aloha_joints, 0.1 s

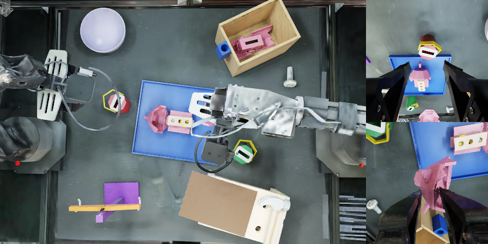R joints -10 7 0 0 81 -84, 71 -78 176, 1 0 -100, 25 97 0, 23. L joints 38 -31 40 -12 70 48, 113 264 182, -4 -26 -96, 99 -14 0, 46. Camera 0 -8 853, 7 3 -100, 1 -100 -3
[0.665, -0.544, 0.692, -0.202, 1.227, 0.841, 0.77, -0.166, 0.131, 0.008, -0.001, 1.415, -1.470, 0.38]

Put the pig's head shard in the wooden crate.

[0.665, -0.544, 0.692, -0.202, 1.227, 0.841, 0.75, -0.275, 0.063, -0.037, 0.002, 1.506, -1.674, 0.00]
